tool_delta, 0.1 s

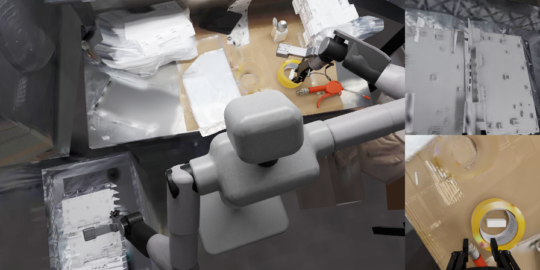R 365 1245 552, -18 98 8, 34 -2 94, 33. L -387 1532 5, -47 88 7, -25 -21 95, 21. Camera 1357, 0 97 24, 100 0 0

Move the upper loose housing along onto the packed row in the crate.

R500500500500500500501 L500500481500500500501
